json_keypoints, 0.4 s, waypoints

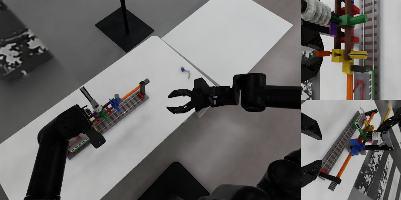R 414 -277 268, 65 50 -57, 61 -80 -1, 45. L 654 47 228, 43 -4 -90, 11 99 1, 11. Camera 242 6 1053, 28 -27 -92, -69 -72 0
{"right": {"points": [335.7, -337.1, 335.8, 394.1, -250.5, 268.2, 433.8, -302.6, 267.4]}, "left": {"points": [601.8, 51.5, 335.5, 655.6, 62.3, 227.7, 652.3, 31.2, 227.5]}}

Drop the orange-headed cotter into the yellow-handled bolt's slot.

{"right": {"points": [335.4, -337.2, 335.3, 393.8, -250.5, 267.9, 433.6, -302.7, 267.2]}, "left": {"points": [602.4, 50.4, 333.1, 656.2, 57.8, 225.6, 654.1, 37.9, 225.1]}}
